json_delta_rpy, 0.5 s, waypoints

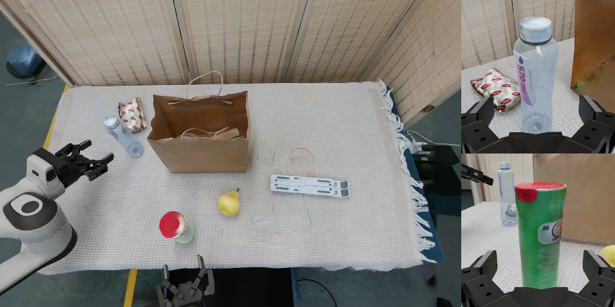R 235 114 148, 93 31 -19, 31 -95 0, 85. L 548 407 179, 81 -41 -43, -45 -89 0, 85. Camera 233 -19 903, 40 2 -91, 5 -100 0

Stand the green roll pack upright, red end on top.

{"done": true}
